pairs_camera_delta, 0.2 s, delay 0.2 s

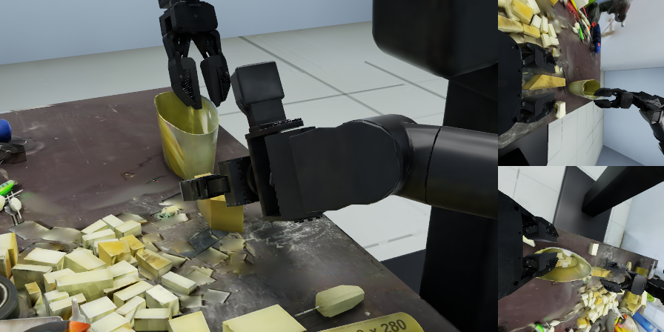R -72 -109 1114, 22 97 -5, -79 15 -59, 25. L -43 24 910, -38 7 92, 90 -19 39, 51. Camera 468, 0 -90 -43

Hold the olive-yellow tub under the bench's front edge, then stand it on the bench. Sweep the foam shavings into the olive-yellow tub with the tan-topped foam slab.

R: position x=-7 y=-50 z=-12 rotation rx=-0.3 ry=-0.3 rz=+0.4 grip=+1 | L: position x=+6 y=-35 z=-33 rotation rx=-0.2 ry=-0.2 rz=+0.2 grip=+1
